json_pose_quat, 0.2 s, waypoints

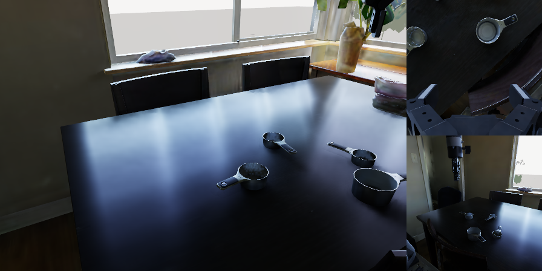R 355 18 361, 1 0 -100, -70 -71 -1, 85. Camera 121 490 414, 79 -42 -45, -47 -88 -2
{"arm": {"position": [0.355, 0.018, 0.361], "rotation": [0.001, -0.925, 0.380, -0.007], "gripper": 0.085}}

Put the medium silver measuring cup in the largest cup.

{"arm": {"position": [0.411, 0.069, 0.304], "rotation": [-0.001, -0.910, 0.414, -0.003]}}
